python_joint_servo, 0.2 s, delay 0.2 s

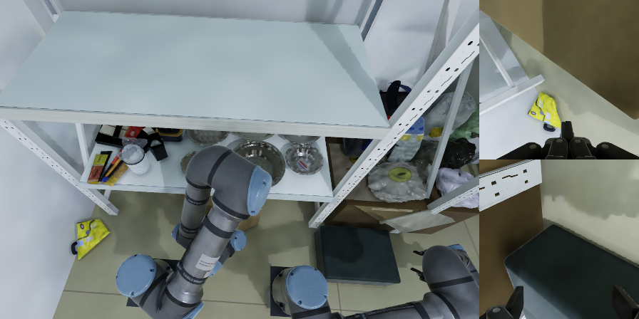R joints -166 -175 -48 -81 130 -11, 199 -901 -291, 52 57 -64, -78 1 -63, 87. L joints -122 -144 -150 5 139 0, 228 188 -143, 23 75 -62, -55 -42 -72, 1. Camera -88 -47 1029, 52 2 -85, 6 -100 2
right.servo_j([-2.902, -3.052, -0.834, -1.420, 2.266, -0.199])
right.gripper.move(0.087)
left.servo_j([-2.134, -2.507, -2.615, 0.086, 2.427, -0.003])
left.gripper.move(0.001)

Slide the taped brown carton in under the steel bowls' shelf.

right.servo_j([-2.902, -3.051, -0.836, -1.419, 2.266, -0.199])
right.gripper.move(0.088)
left.servo_j([-2.138, -2.580, -2.596, 0.137, 2.423, 0.060])
left.gripper.move(0.000)
